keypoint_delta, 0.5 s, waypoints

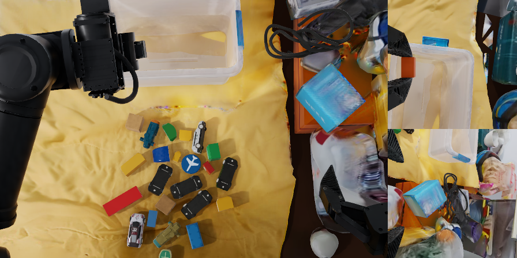R 261 766 105, -12 58 81, 99 -1 15, 95. L -128 798 292, -4 93 37, 99 -1 12, 31. Camera 986, 0 98 19, 100 0 0

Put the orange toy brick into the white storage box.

L539582567490501492517500500
